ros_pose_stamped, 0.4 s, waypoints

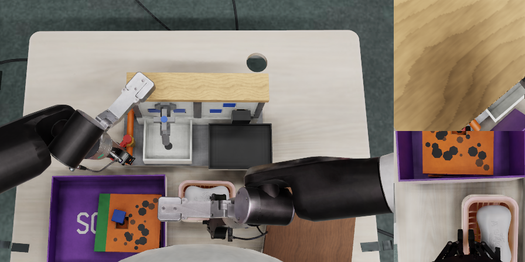R 221 -26 61, 1 34 -94, 100 -4 -1, 9. L 371 166 60, 16 -13 -98, -63 -78 0, 10. Camera 145 -1 1092, 25 0 -97, -1 -100 0
right_pose: {position: {x: 0.2207, y: -0.0255, z: 0.0611}, orientation: {x: -0.709, y: -0.684, z: -0.121, w: 0.122}}
right_gripper: {position: 0.0087}
left_pose: {position: {x: 0.3707, y: 0.1664, z: 0.0599}, orientation: {x: 0.938, y: -0.332, z: 0.095, w: 0.034}}
left_gripper: {position: 0.0100}

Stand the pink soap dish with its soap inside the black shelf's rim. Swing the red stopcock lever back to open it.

right_pose: {position: {x: 0.2306, y: -0.0356, z: 0.1211}, orientation: {x: -0.715, y: -0.677, z: -0.127, w: 0.119}}
right_gripper: {position: 0.0000}
left_pose: {position: {x: 0.3667, y: 0.1604, z: 0.0599}, orientation: {x: 0.969, y: -0.225, z: 0.102, w: 0.022}}
left_gripper: {position: 0.0000}
